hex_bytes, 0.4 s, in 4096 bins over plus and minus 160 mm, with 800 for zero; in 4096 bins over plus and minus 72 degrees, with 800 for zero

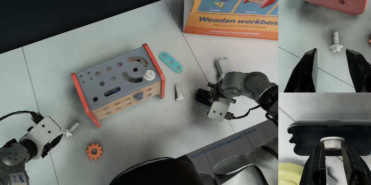R 255 705 203, 2 100 7, -94 0 34, 21. L -241 618 78, 23 83 51, 70 22 -68, 38. Camera 739, 0 95 30, 100 0 0

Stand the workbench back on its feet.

7FE8047FF800800800FFF807806801800800800872
